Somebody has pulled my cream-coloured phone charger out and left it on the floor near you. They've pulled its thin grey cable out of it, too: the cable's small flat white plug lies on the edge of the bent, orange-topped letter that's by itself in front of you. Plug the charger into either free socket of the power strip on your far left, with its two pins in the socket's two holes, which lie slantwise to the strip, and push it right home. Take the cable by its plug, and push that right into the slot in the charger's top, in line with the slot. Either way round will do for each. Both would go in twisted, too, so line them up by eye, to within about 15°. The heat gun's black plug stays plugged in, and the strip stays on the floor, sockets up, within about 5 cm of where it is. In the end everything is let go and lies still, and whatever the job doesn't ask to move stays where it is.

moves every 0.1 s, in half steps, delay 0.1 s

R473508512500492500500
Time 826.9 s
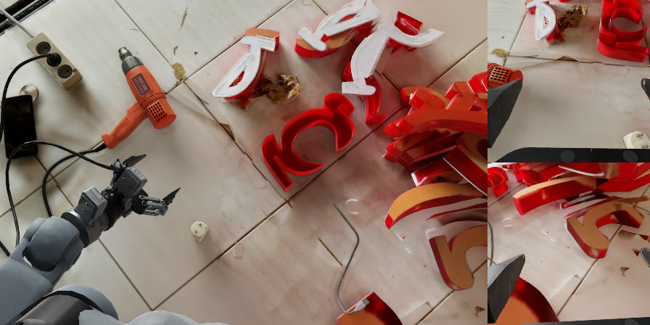C574 R605805252519558579598497479102e558717121 L458806332555557561573502432102e382724212

R446516522500484500500
R433520527498480501500
R434520529498482501495
R434518529498482501495
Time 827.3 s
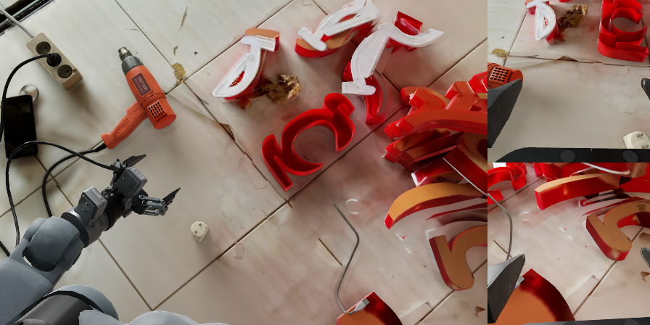C574 R593809257509559580600497491101e561718122 L458806332555557561573502432102e382724212

R433518527498480501500
R434518529500480500500
R434520529500482500500
R434520529498482501500
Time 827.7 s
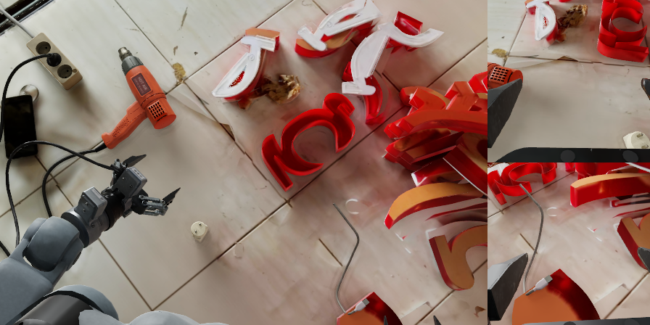C574 R579813262498559580600497505097e564722125 L458806332555557561573502432102e382724212

R436520528498480501495
R436518528500480500495
R435520526497482499500
R433520527497482499500
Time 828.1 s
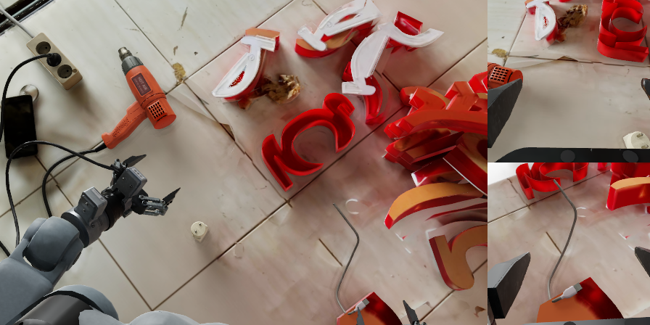C574 R566817268487561578598497519093e567727130 L458806332555557561573502432102e382724212

R432518530500482500500
R434520529499482503500
R435520526498482501495
R436520528500482500495
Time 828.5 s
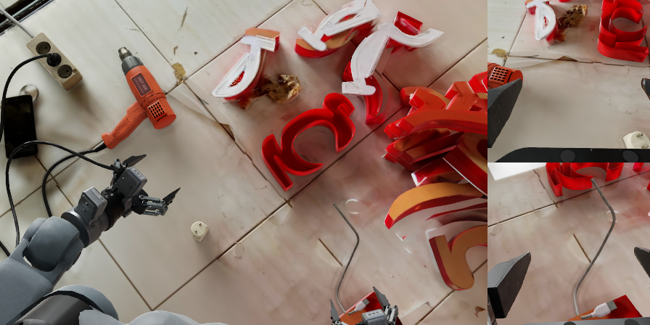C574 R551821274476561575594497533090e569734136 L458806332555557561573502432102e382724212

R433520527498480501500
R436520528498480501500
R436518530500482500500
R433520527498482501500
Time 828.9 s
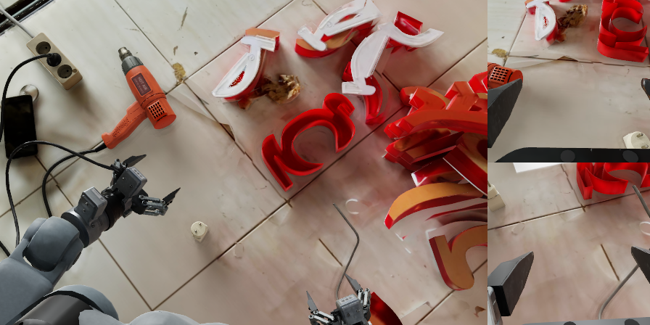C574 R539825279467562571589497545088e570740143 L458806332555557561573502432102e382724212

R433520527498482501495
R436520530500482500495
R436520528498482501500
R435520526497482499500
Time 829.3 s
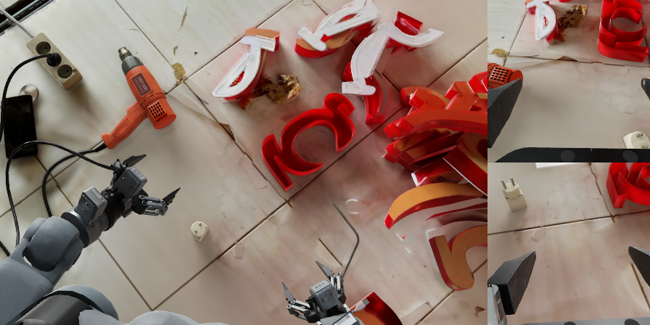C574 R526829284457563565583498556084e569747151 L458806332555557561573502432102e382724212

R434520529500480500500
R433520527498480501500
R437522527497482499500
R436520528500482500500
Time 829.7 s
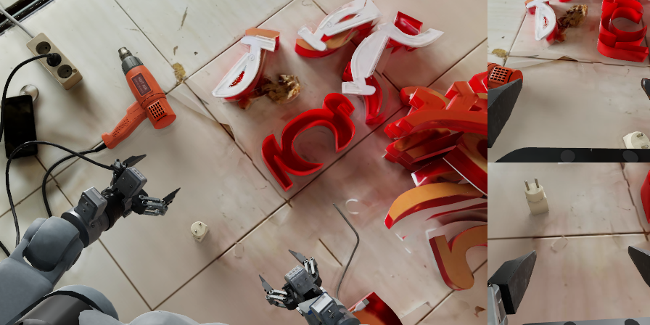C574 R512833289449564558574498567084e568754162 L458806332555557561573502432102e382724212

R435520526500482500500
R436522528497482499493
R436522528497482499493
R437520527498482501495
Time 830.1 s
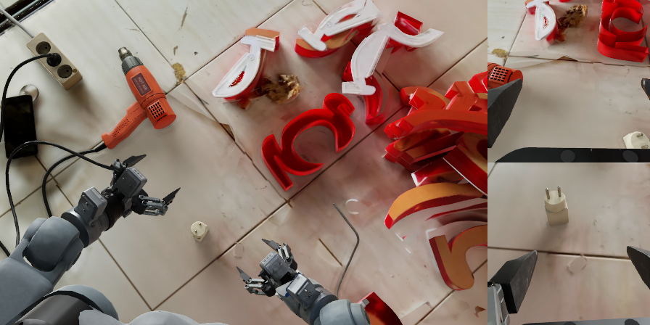C574 R499836295442564550565498576078e565759174 L458806332555557561573502432102e382724212

R438526524498482501500
R442530527499484498500
R447530524499486498500
R466518514498492501500
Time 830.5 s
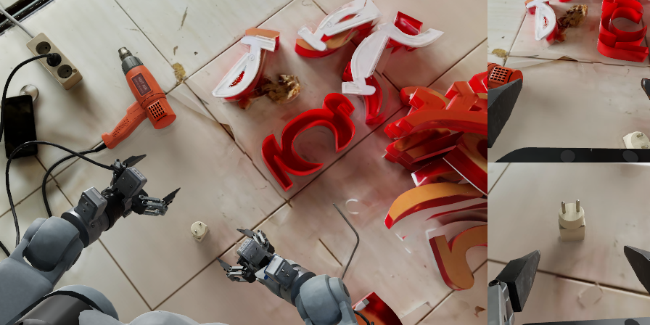C574 R486841300437564543556499583077e562763185 L458806332555557561573502432102e382724212

R478520510498496501494
R478524510500496500494e504502532
R476522511e506502536
R484520509
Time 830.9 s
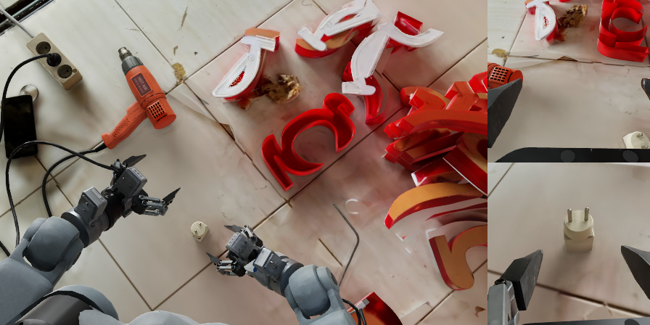C574 R482845302436564541554499584072e560764192 L458806332555557561573502432102e382724212

R485516506
R488512507500498500500
R489510506e508498523
R490510507e511498524
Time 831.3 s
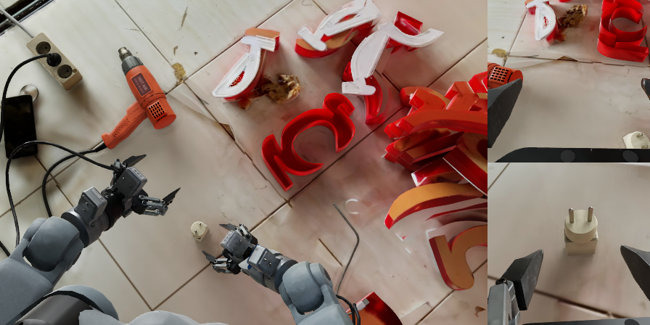C574 R479847304435564541553500585072e560764195 L458806332555557561573502432102e382724212

R490512503499496498500
R493512504
R493504504
hold
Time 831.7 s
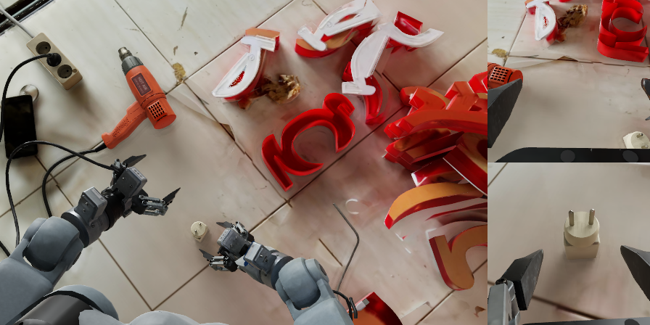C574 R478849304435565540552500585072e560764198 L458806332555557561573502432102e382724212

hold
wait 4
R496504505
R494508506
R494508506
